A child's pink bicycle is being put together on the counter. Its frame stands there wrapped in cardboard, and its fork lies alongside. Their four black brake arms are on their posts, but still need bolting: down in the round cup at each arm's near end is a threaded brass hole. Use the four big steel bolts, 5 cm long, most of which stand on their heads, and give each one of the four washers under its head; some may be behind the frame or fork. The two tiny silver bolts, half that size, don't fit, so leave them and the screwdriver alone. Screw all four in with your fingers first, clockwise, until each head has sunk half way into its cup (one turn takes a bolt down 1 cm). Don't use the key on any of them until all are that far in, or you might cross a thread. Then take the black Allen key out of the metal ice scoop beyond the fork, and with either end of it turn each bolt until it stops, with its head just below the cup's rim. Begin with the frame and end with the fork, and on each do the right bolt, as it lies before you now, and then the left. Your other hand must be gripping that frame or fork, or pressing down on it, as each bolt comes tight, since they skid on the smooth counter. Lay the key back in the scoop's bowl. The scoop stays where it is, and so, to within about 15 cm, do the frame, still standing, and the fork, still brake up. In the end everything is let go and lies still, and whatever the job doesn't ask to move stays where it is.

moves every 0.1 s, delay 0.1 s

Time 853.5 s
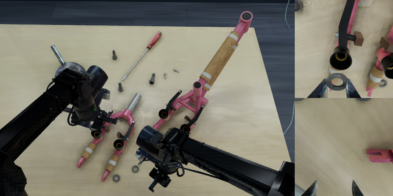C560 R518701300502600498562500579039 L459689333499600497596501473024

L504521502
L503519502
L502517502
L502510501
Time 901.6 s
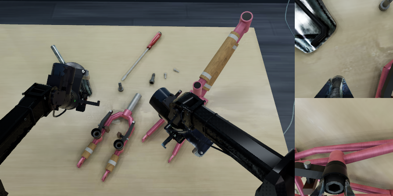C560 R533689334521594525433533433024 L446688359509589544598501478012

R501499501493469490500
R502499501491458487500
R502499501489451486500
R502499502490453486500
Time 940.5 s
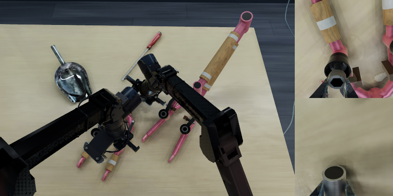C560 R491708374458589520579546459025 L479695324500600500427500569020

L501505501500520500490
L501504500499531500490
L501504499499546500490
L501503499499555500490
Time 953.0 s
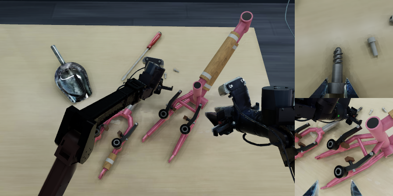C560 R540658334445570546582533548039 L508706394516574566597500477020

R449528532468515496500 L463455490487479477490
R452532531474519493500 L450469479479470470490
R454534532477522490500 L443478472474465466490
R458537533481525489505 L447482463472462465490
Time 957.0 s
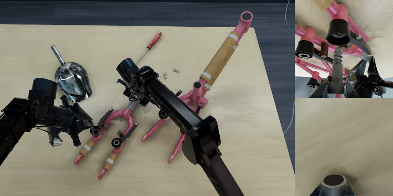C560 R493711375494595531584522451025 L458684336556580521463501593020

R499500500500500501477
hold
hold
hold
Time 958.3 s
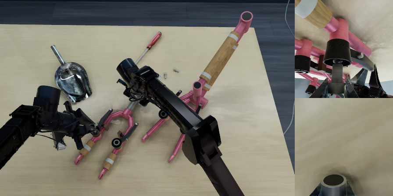C560 R493711375493595531584522451025 L459693336559578521463502593020

L499512501
L499511501
L499506501
L499503501
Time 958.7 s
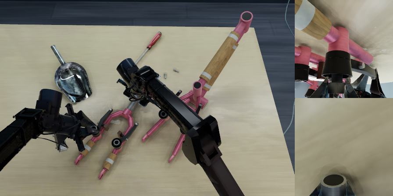C560 R493711375493595531584522451025 L459697336559578521463503593020

L499502501501500501514
L499502501501500501506
L499502500
L498502501
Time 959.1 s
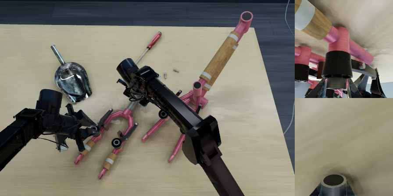C560 R493711375493595531584522451025 L459697336559577521463503593026

L498502500
L498501501
L498501501
L498494501500499502505
L498487501500500502505
L498486500499503511506
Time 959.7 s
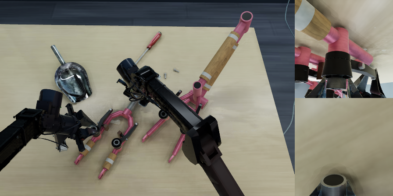C560 R493711375493595531584522451025 L459695337557579522463501593029

L501488498497506519500
L500493495493511528500
L498496494490513534500
L496498492489513534500
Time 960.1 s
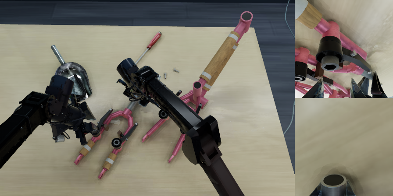C560 R493711375493595531584522451025 L459691339531594513474495596032

L495498491489512531500
L494498491490509523500
L495498492492506517500
L495499493495503509500
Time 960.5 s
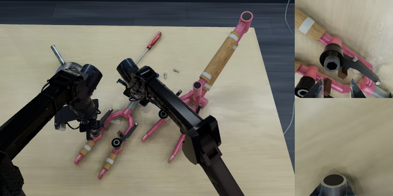C560 R493711375493595531584522451025 L459690338502600501487499599032

L497499494497502504500
L498499495
L499499496
L500499496
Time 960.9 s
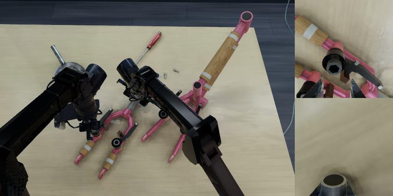C560 R493711375493595531584522451025 L458690338499600500488500599032

L500499496
L500500497
hold
hold
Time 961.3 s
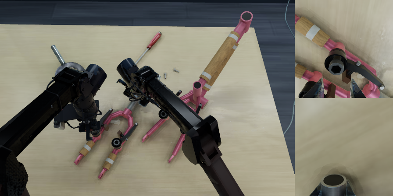C560 R493711375493595531584522451025 L458689337499600499489501599032

hold
L500503499498494497500
L499506500497489495500
L498509500497487495500
L499510501498488496500
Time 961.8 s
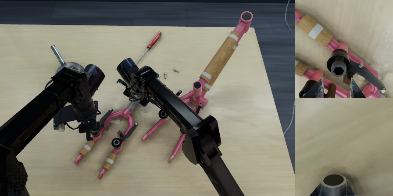C560 R493711375493595531584522451025 L457691336502600496480505598032

L501510501499492497496
L501509501500496498500
L501509501
L501509501
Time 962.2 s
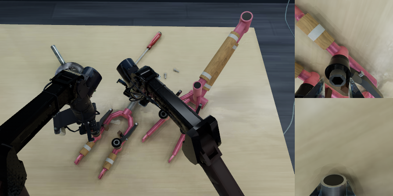C560 R493711375493595531584522451025 L457694336504600495475506597029

L501505501
L501502501
hold
hold
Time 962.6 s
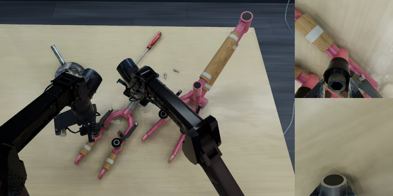C560 R493711375493595531584522451025 L457696336504600495475506597029

L501501501500499499471
L500501500500499500471
L500501501500499500481
L500501501500499500481
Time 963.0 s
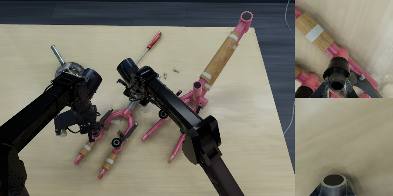C560 R493711375493595531584522451025 L457696336505600495474506596020

L500501501500500500481
L500500501500493501490
L500500500500486501490
L500500500500474503490
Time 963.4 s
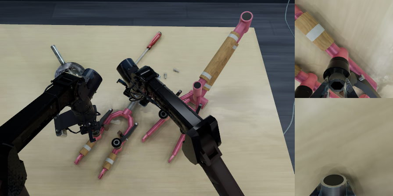C560 R493711375493595531584522451025 L458696336504600496467506594020

L500500500500466503490
L501500500500461504490
L501500500500459504490
L500500501501461503490
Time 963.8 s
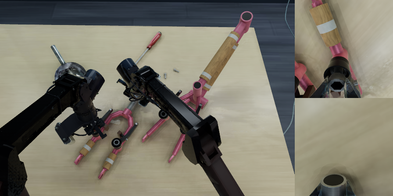C560 R493711375493595531584522451025 L458695336501600497430503571020

L500500501501465503490
L500501501501476502490
L500503500501486501490
L500504501501496501490
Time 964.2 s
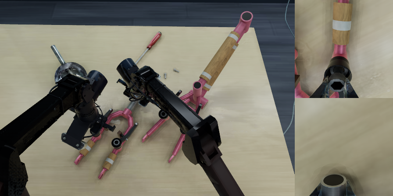C560 R493711375493595531584522451025 L458695336499600498411500545020

L500506501501503501490
L500505501500515501490
L500505501500526500490
L500505501500542500490
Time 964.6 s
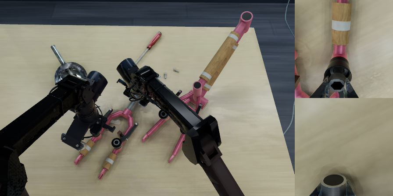C560 R493711375493595531584522451025 L458696336499600499417500556020

L500506501500553500490
L500506501500561500490
L500506501500563500490
L500506501500565500490
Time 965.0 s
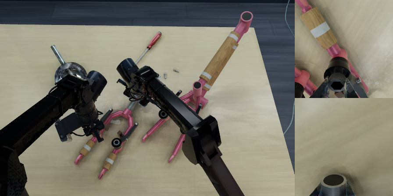C560 R493711375493595531584522451025 L458696336499600499471501596020

L501506501500565500490
L501506501500565501490
L501506501500565501490
L501506501499566500490
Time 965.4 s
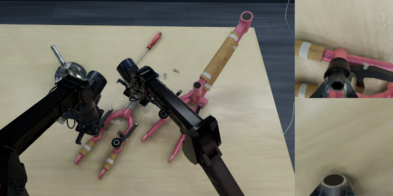C560 R493711375493595531584522451025 L458696336499600499547501588020

L501506500499566500490
L501506500499565500490
L501506501500565500490
L501506500500566500490
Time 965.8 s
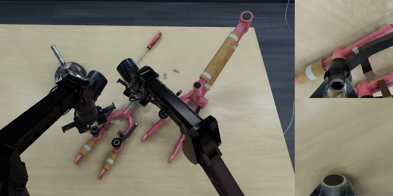C560 R493711375493595531584522451025 L458696336499600499596501528020

L501506500500566501490
L500506500500566501490
L500505500499565501490
L500506500499565501490
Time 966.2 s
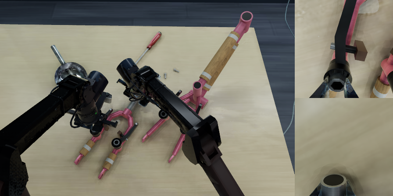C560 R493711375493595531584522451025 L458697336499600499587500451020

L500506500499565501490
L500505500500560501490
L499505500500554501490
L499505500499540500490
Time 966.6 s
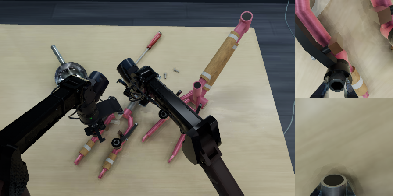C560 R493711375493595531584522451025 L458697336499600499532499405020

L499505500499529500490
L500505500499516501490
L500505500500507501490
L499504500
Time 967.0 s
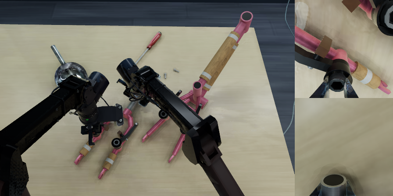C560 R493711375493595531584522451025 L458697336499600499509499400020

L499505501
L499505500
L499505500
L499504501
L499505501
L499505500
L499505500
L499505501
L499505501
L499504500
L499504500499508501490
L499505500499515501490
L499504500499529501490
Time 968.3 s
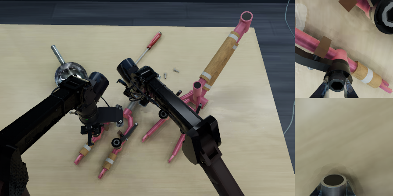C560 R493711375493595531584522451025 L458697336499600499501499400020

L499504500500540501490
L499504500500552501490
L499503500500560501490
L499503501500564501490
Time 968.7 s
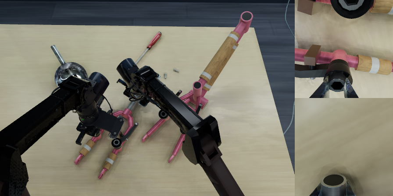C560 R493711375493595531584522451025 L458697336499600499447498415020

L499503501500565501490
L499502501500565500490
L499501501500565500490
L499501501500560501490
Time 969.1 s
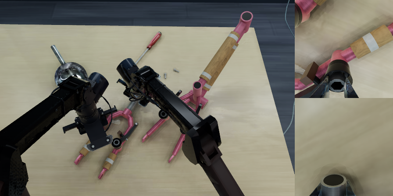C560 R493711375493595531584522451025 L458697336499600498403499477020

L500501500501555501490
L500501500501542501490
L501500500500530500490
L501500500500517500490
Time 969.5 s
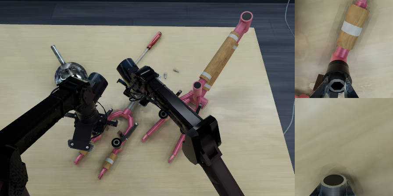C560 R493711375493595531584522451025 L458698336499600498404499529020

L501500500500508500490
L501500500500504500514
L501500500500502500506
hold
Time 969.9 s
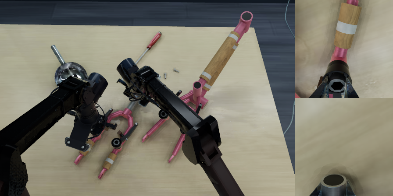C560 R493711375493595531584522451025 L458698336499600498406499535024

hold
hold
hold
L500500500500494500500
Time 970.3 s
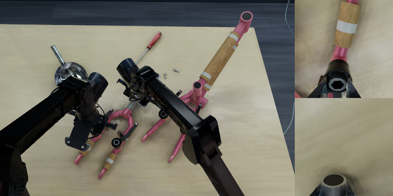C560 R493711375493595531584522451025 L458698336499600499407499536024

L500500500500487500500
L500500500500473500500
L500500500500462500500
L500500500500449500500
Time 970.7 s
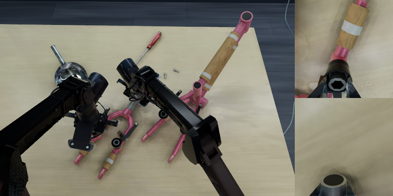C560 R493711375493595531584522451025 L458698336498600499400499510024

L500500499500441500500
L500500499500437500500
L501500499500436500500
L501500499500442499500
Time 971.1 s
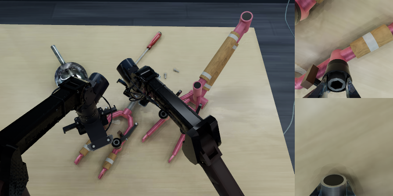C560 R493711375493595531584522451025 L458698336497600499419497441023

L501500499500448499500
L501500499499461499500
L501500500499472499500
L501500500500485499500
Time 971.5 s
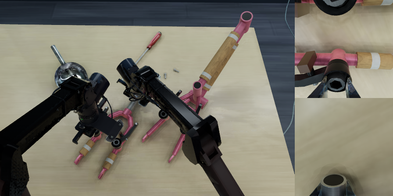C560 R493711375493595531584522451025 L458698336497600498458497409023

L502500500500493498500
L502500500500497498500
hold
hold
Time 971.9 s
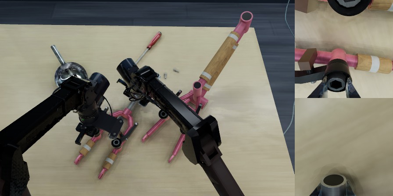C560 R493711375493595531584522451025 L458698336497600498462497407023

hold
hold
hold
hold
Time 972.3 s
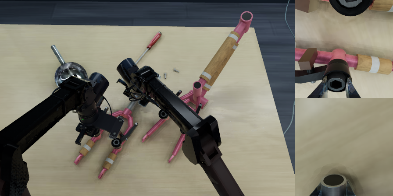C560 R493711375493595531584522451025 L458698336498600498463498407023

hold
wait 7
L501500500500500500476
L501500500500500500476
L500499500500500501481
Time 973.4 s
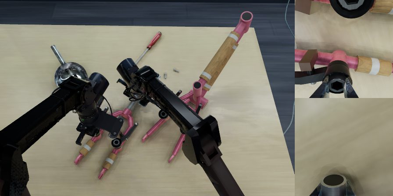C560 R493711375493595531584522451025 L458698336499600498464498407020

L499499500500500501481
L499499500500500501481
L500500500
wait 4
L500500500500506499490
L500500500500512499490
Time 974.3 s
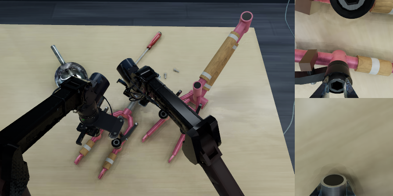C560 R493711375493595531584522451025 L458698336498600498463498407020

L500500500500524499490
L500501500500533499490
L500501500500539499490
L500501499500540499490
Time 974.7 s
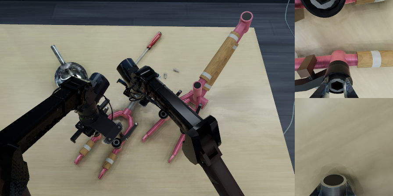C560 R493711375493595531584522451025 L458698336498600498433497426020

L500500499500532499490
L500500499500524499490
L500500499500513499490
L500500499500506499490
